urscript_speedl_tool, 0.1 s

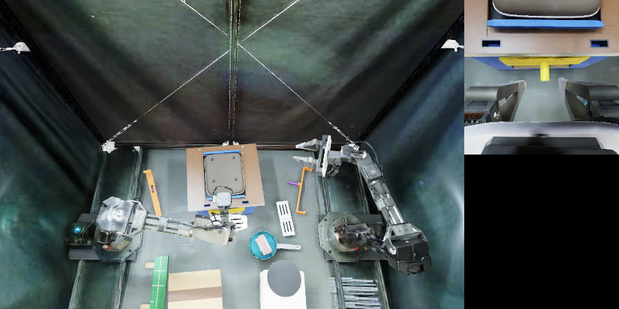R 261 931 474, -86 42 28, 31 1 95, 40. L -4 1071 263, 0 87 49, 100 -5 8, 41. Camera 1238, 2 90 45, 100 -2 0

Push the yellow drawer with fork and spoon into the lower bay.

speedl(in_tool([0.000, 0.000, 0.000, 0.00, 0.00, 0.00]), a=5) # right
rq_move(87) # right
speedl(in_tool([-0.033, 0.013, 0.046, 0.15, 0.19, 0.01]), a=5) # left
rq_move(86) # left
